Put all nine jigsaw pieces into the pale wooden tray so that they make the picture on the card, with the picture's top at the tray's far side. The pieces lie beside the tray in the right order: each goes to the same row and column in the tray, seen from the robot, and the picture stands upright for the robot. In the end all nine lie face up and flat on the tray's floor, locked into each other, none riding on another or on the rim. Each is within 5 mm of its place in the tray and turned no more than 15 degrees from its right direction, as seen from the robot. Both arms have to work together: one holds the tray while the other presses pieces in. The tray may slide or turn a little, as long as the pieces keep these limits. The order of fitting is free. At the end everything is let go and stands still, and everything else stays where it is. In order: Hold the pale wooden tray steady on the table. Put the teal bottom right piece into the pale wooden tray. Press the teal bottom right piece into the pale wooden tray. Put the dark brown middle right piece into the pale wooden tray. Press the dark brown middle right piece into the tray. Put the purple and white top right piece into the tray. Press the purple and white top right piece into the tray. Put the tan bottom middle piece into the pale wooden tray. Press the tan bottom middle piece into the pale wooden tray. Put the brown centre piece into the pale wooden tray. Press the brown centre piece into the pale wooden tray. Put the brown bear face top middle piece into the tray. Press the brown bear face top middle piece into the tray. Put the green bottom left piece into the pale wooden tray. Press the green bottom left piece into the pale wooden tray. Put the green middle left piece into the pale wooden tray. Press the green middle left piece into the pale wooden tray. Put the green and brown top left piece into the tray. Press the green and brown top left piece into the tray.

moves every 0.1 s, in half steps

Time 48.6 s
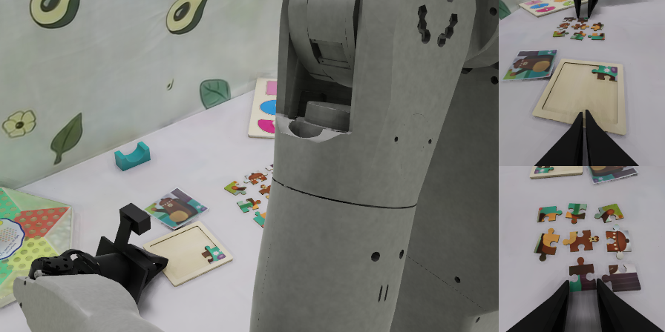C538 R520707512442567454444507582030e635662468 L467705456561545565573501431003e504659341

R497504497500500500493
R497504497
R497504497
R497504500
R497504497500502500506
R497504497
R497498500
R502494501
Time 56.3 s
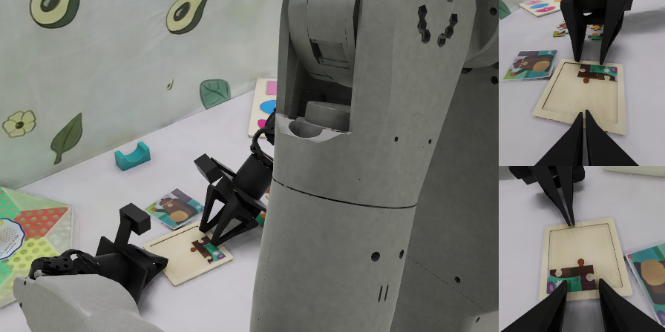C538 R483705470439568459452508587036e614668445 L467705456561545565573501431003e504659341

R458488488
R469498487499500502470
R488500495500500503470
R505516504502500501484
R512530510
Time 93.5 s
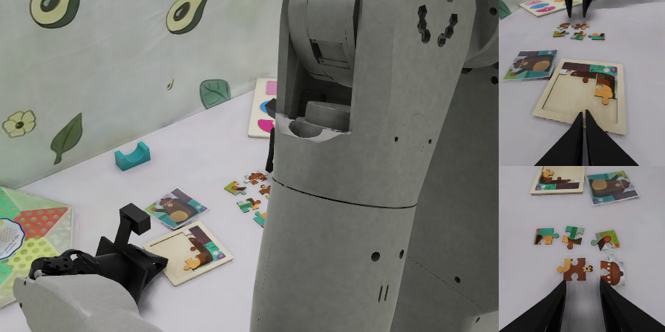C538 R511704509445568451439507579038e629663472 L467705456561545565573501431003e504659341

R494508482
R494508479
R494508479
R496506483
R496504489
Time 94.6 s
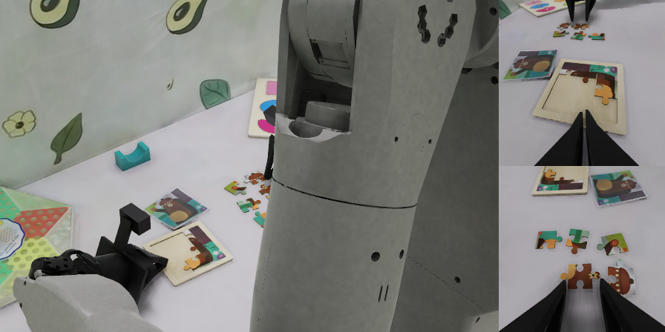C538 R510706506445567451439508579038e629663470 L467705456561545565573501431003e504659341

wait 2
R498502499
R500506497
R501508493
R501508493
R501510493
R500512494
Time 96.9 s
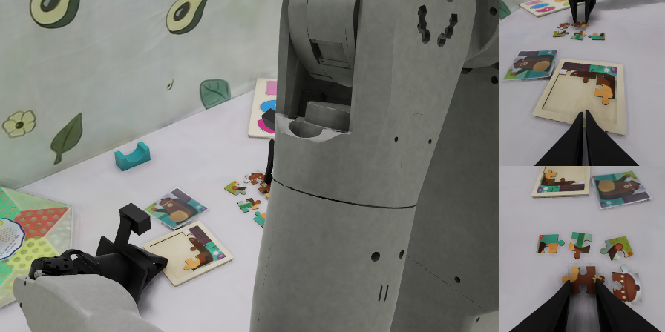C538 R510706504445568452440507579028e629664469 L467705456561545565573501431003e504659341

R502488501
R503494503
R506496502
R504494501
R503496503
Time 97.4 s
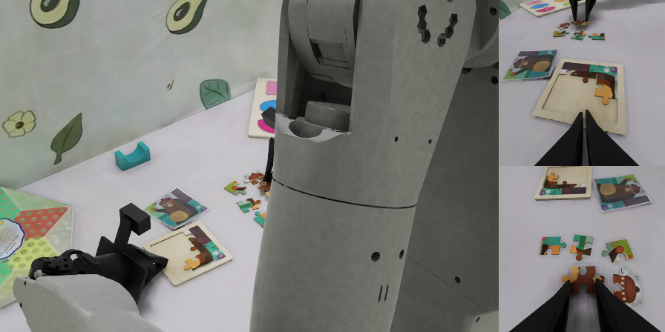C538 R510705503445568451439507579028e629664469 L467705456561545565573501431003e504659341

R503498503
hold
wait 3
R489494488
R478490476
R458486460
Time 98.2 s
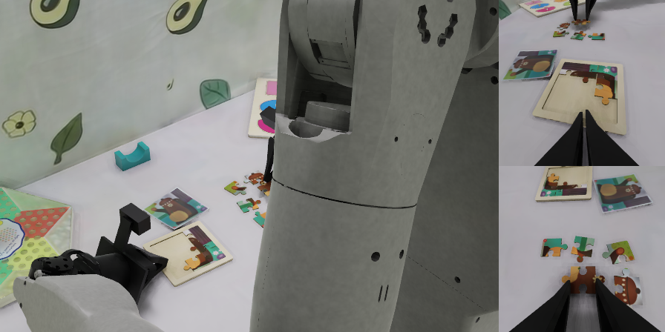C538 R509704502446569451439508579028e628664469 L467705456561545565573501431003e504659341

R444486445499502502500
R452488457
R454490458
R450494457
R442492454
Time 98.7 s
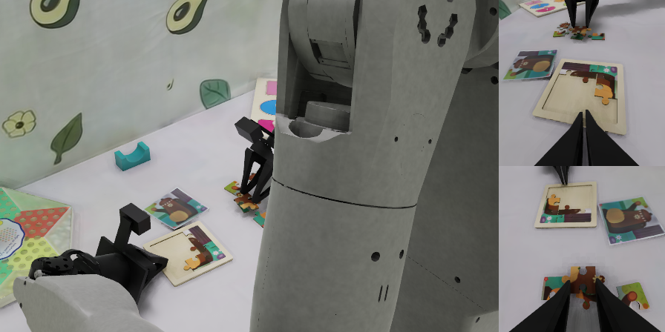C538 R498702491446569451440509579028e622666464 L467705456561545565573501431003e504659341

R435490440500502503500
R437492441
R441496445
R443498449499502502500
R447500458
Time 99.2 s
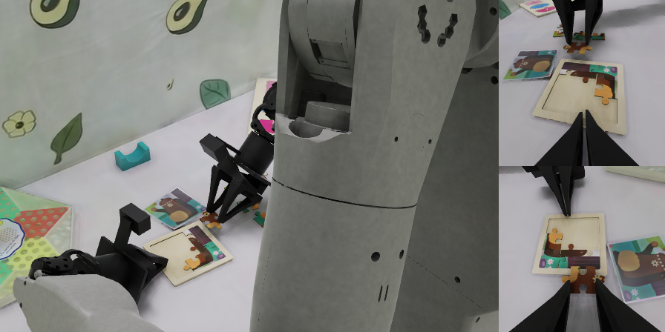C538 R485702479445568452441508580028e613667459 L467705456561545565573501431003e504659341

R454500461
R472500477
R479502482
R479506482502504501500
R480510483
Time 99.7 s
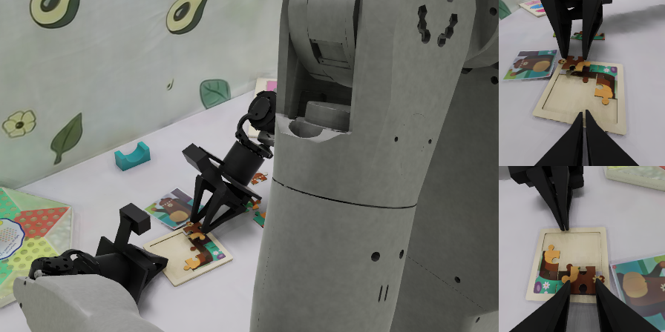C538 R478703473444568453442508581028e608668455 L467705456561545565573501431003e504659341

R484502479
R491504479
R494508485
R497508485
R498508480
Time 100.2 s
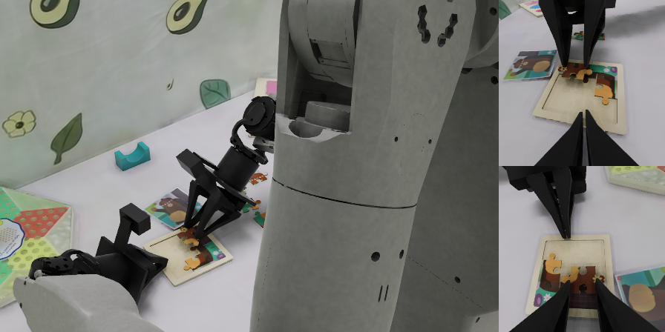C538 R476703470443568453442507581028e607668454 L467705456561545565573501431003e504659341

R498508480
R497508482
R497506482
R499504486
R499504489
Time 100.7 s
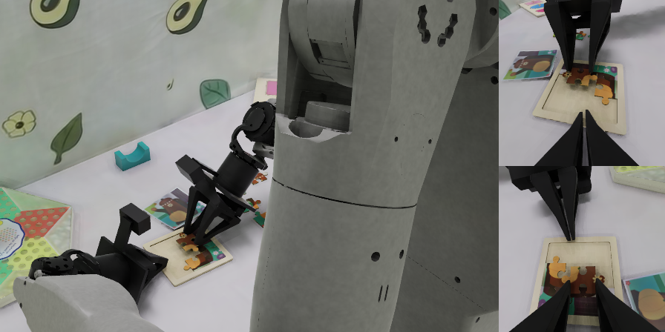C538 R476704468444568453442508581028e607668452 L467705456561545565573501431003e504659341

R499502492
R498502493
R498502493
R498502493
R498502493
R498500496
hold
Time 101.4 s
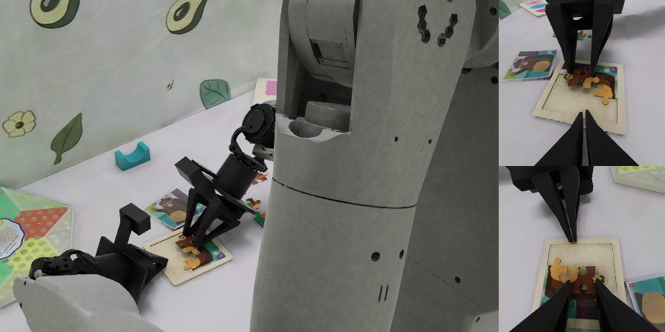C538 R476704467443568453442508581028e607668452 L467705456561545565573501431003e504659341

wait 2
R500502500
R500502497
R500504494
R499504492
R499504492
R500504494
R501504496
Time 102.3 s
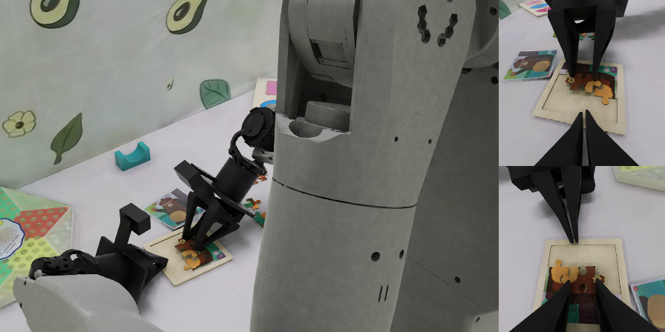C538 R476705466443568453442508581028e607668451 L467705456561545565573501431003e504659341

R501504496
R501504496
hold
R498500499498498499514
R498500499500498500508
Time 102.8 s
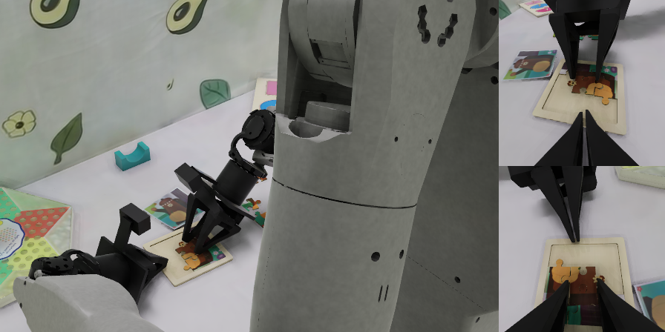C538 R476706465444568453442508581032e607668450 L467705456561545565573501431003e504659341

hold
hold
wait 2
R500490500
R500478500
R491482495
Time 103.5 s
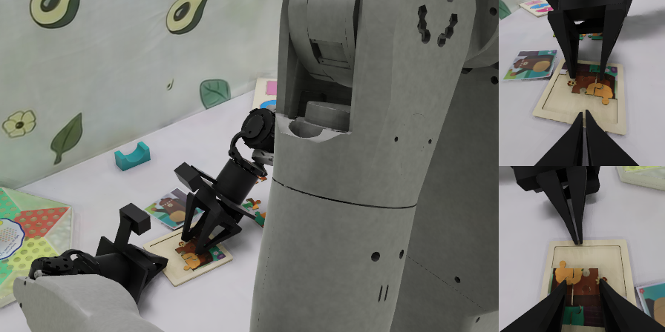C538 R476705464444568453442508581036e607668450 L467705456561545565573501431003e504659341

R483490489
R489500488500502500469
R501508490499502502469
R507520501500502500483
R512530505
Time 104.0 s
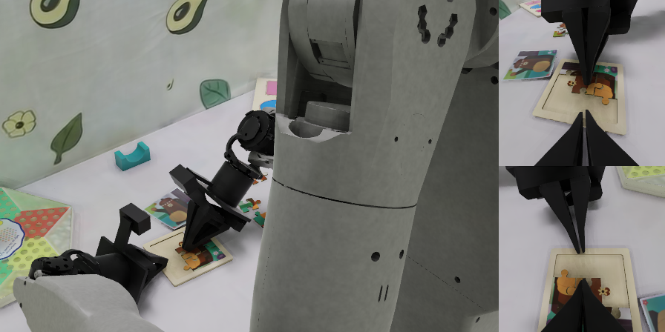C538 R474705462444568453441508581000e606668449 L467705456561545565573501431003e504659341

R515524504498500499506
R515510504500500500505
R511510509501502498505
R507510514500502497505
R501510511500502497505
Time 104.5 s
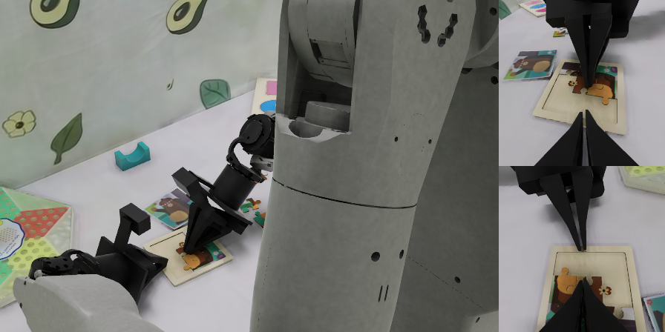C538 R475706462443566452441508580001e607668449 L467705456561545565573501431003e504659341

R495510512501502498505
R497510503503502497505
R501512498
R507510498
R513510498
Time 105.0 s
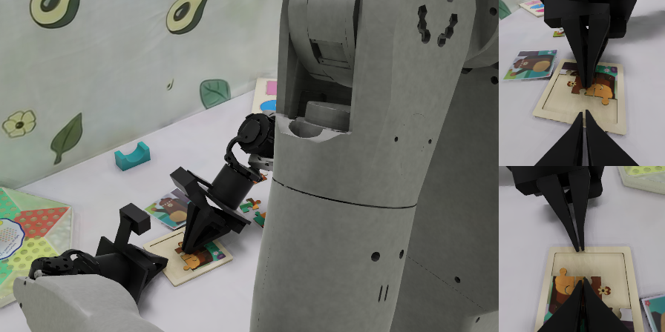C538 R474706463443567452441508581003e606668449 L467705456561545565573501431003e504659341

R516510503
R519510505
R511510509
R500510506
R499504504
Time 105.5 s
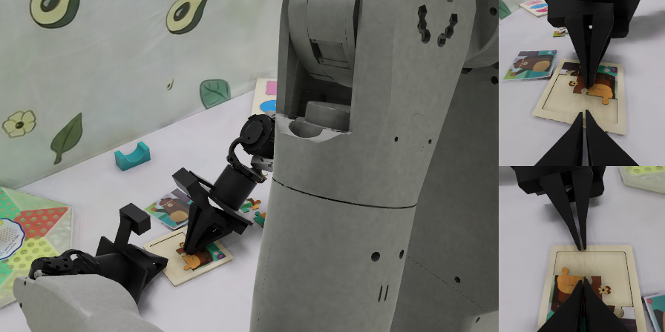C538 R475706462443567452441507581003e607668449 L467705456561545565573501431003e504659341

R499498504
R501486511
R500474516
R498478514
R499488510
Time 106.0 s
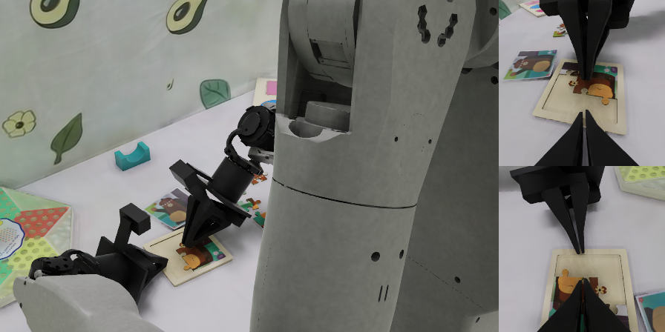C538 R474703463444567452442508581003e606668450 L467705456561545565573501431003e504659341

R502498507
R505502507
R505502507
R503502505
R503502503
hold
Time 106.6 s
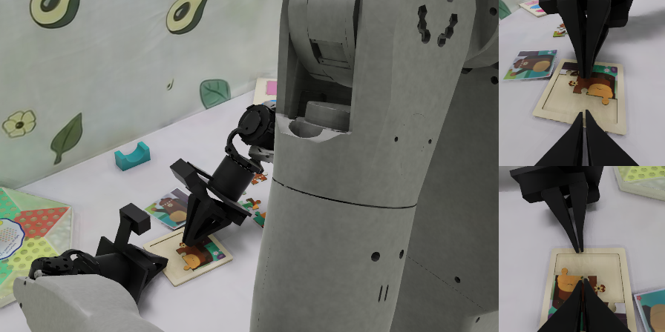C538 R475703463444568453442508581003e606668450 L467705456561545565573501431003e504659341

hold
R504498517500500500536
R507494529500500500536
R515490554500502500522
R522488571500502500505
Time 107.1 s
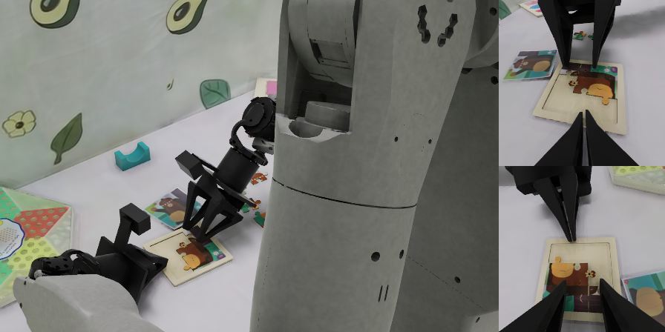C538 R477702468444568453442509581037e607668453 L467705456561545565573501431003e504659341

R515494547
R518496544502502501500
R522494548
R526492550
R533498567502502501500
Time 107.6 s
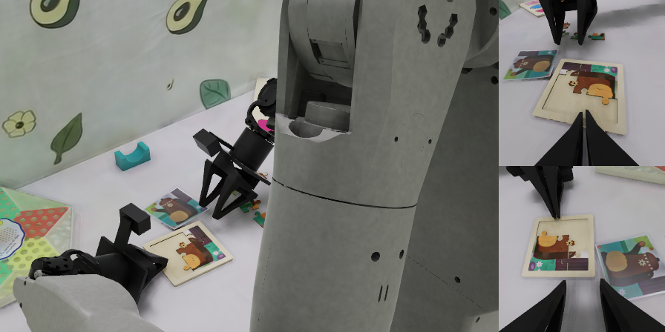C538 R483701484443568454443509582038e611667460 L467705456561545565573501431003e504659341

R533498567
R530498557500502500500
R530500557
R532500558499502502500
R532500558
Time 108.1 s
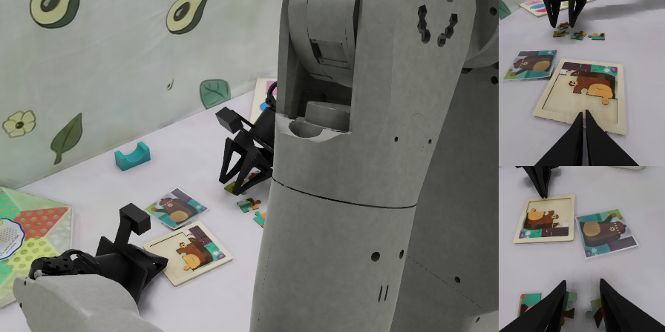C538 R491701499442568455445508583038e615666466 L467705456561545565573501431003e504659341

R533502560
R535502558502502501500
R533502557
R533504554
R529508546
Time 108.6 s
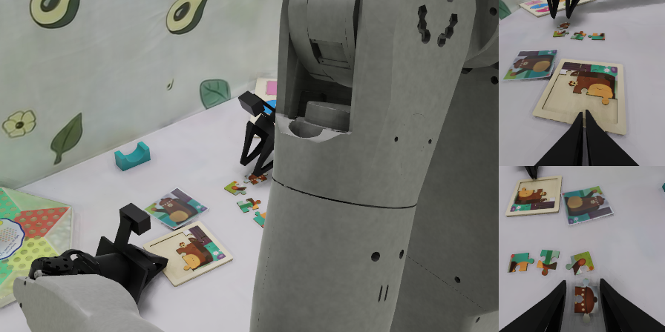C538 R499702511441568456446508584038e619665472 L467705456561545565573501431003e504659341

R523504541
R518506534500502500500
R515508526
R510508516
R502506501
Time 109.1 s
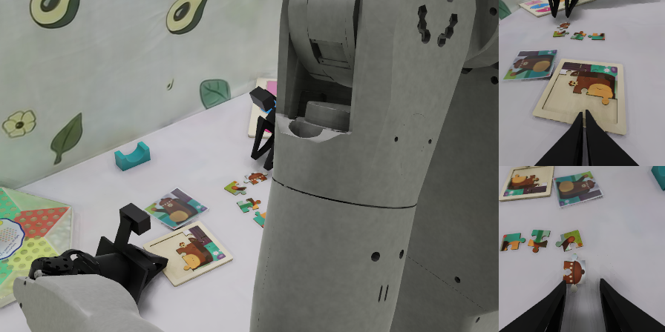C538 R504704519441568457447508584038e621664475 L467705456561545565573501431003e504659341

R496504492
R495504488
R494504485
R494506485
R496508481
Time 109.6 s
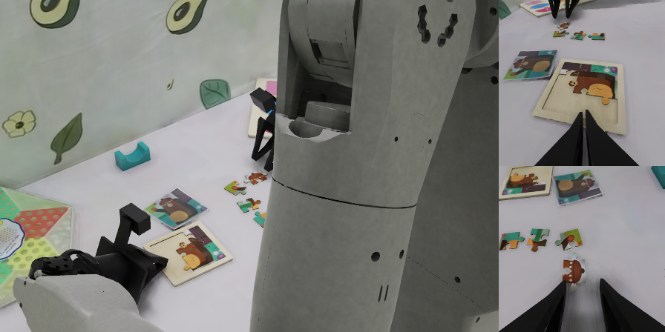C538 R504705519441568457447508584038e621664474 L467705456561545565573501431004e504659341

R494506479
R494504485
R493502489
R494500492
R494502492
R495502493
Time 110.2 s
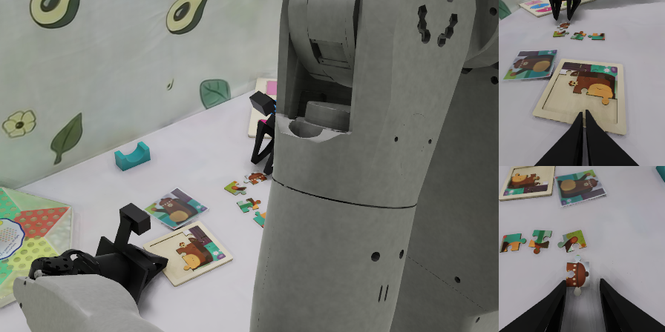C538 R504705517441568456447508584038e621664474 L467705456561545565573501431004e504659341

R496502492
R498500493
R498500496
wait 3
R500504497
R501508496
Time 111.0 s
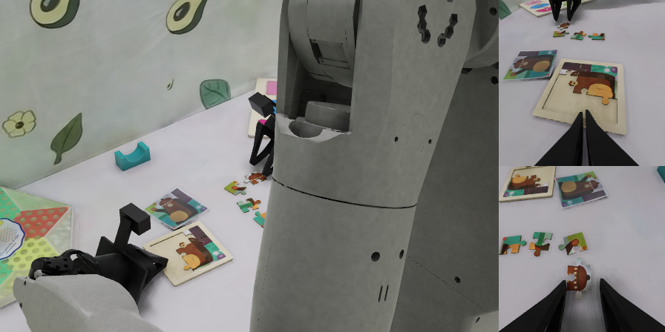C538 R504706516441568456447508584038e621664473 L467705456561545565573501431004e504659341

R501510493
R502510491
R501512490
R501514493
R502512494
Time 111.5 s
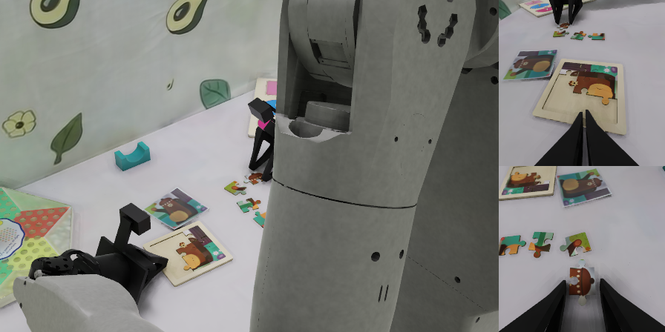C538 R503707515441568457447507584038e621664472 L467705456561545565573501431004e504659341

R503506497
R501504498500500500486
R501504498500500500486
R503504500500502500492
R502504501
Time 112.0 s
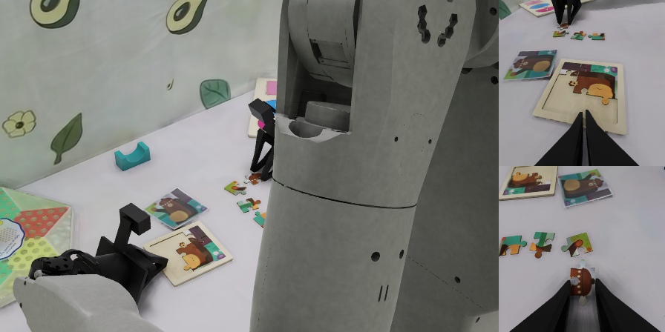C538 R503707514440567456446507584028e621665472 L467705456561545565573501431004e504659341

R502504501
R500504500
R500504500500500500506
R500504500
R500498503
R502494504
R500484503
R499474502
R499478502
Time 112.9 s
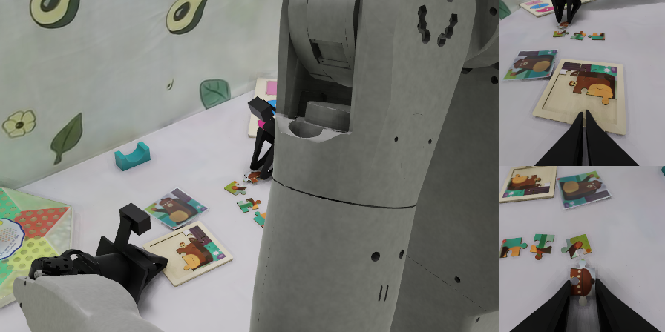C538 R503707514440568457447507585028e621665471 L467705456561545565573501431004e504659341

R502484501
R502490501
R502492501
R503494503
R503492503
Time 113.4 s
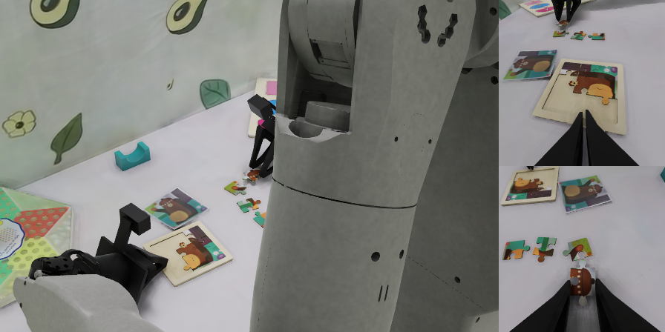C538 R503705514440567457447507584028e621665471 L467705456561545565573501431004e504659341

R502494501
R502496501
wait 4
R490496487
R481492473
R464488456
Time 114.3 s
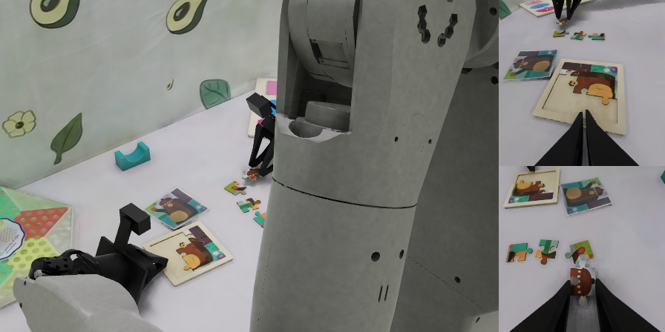C538 R503704513441568457447507584028e621665471 L467705456561545565573501431004e504659341

R451488440
R459490447
R460492451499498502500
R456498450
R449496446
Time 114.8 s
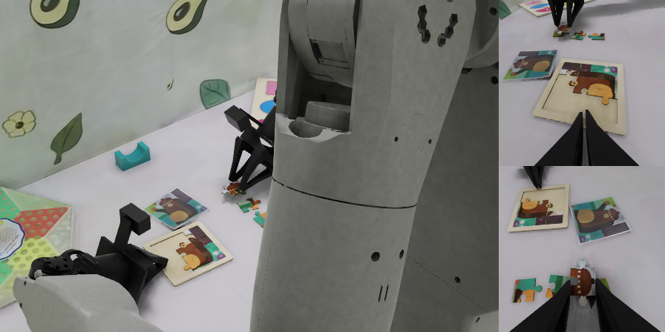C538 R494703501442568456446508584028e617666467 L467705456561545565573501431004e504659341

R459494455
R457492458500498503500
R453494460
R445494454502498501500
R457492458
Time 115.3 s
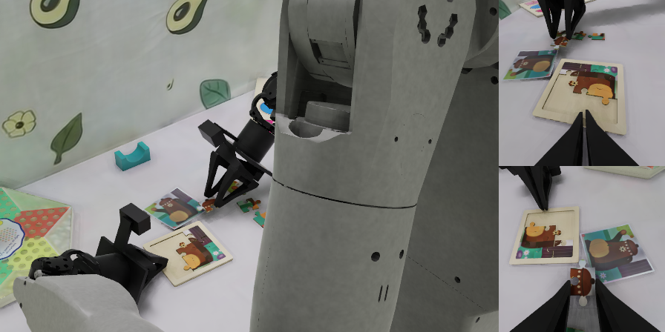C538 R482702487442568454444508582028e610667462 L467705456561545565573501431004e504659341

R460496461
R460502466
R460504464
R467498467
R474498475
